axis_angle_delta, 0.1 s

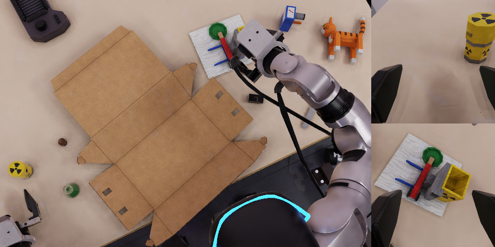R 388 -198 103, 69 11 -71, 37 -90 22, 74. L 301 406 34, 96 3 -28, 0 -99 -13, 82. Camera 123 67 918, 20 -9 -98, -41 -91 0

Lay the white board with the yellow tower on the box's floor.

right position: 0.5 -0.9 -0.1; rotation: 0.30 0.51 -0.80 11.8; gripper: 7.5
left position: 0.0 0.0 0.0
